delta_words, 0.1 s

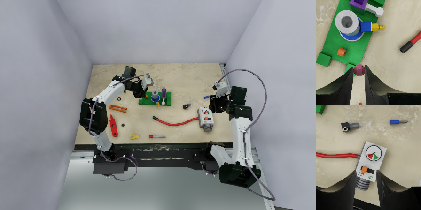R 308 750 407, -25 70 67, 93 -1 36, 31. L -96 833 533, 65 73 20, 28 1 -96, 19. Camera 966, -1 88 48, 100 1 0

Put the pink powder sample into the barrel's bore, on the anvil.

R right 0 tipaway 0 close 1 L right 44 up 22 away 36 tipaway 3 ccw 4 tipright 3 close 5
